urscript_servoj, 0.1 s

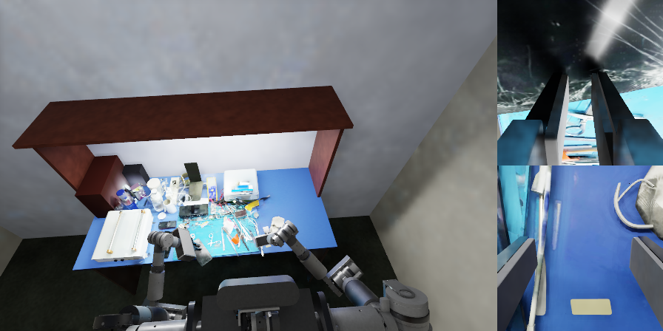R joints 133 -92 -129 -90 12 99 31, 470 -79 51, 46 9 -88, 19 -98 0, 45. L joints -98 -94 99 -115 -24 106 -129, 448 279 31, 17 -47 -87, 94 33 1, 11. Camera -70 11 1251, 66 -2 -75, -6 -100 -3
servoj([2.3193, -1.6054, -2.2446, -1.5629, 0.2090, 1.7341, 0.5366]) # right
rq_move(110) # right
servoj([-1.7124, -1.6419, 1.7363, -2.0078, -0.4211, 1.8579, -2.2577]) # left
rq_move(220) # left

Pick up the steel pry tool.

servoj([2.3057, -1.6077, -2.2529, -1.5434, 0.2024, 1.7135, 0.5453]) # right
rq_move(108) # right
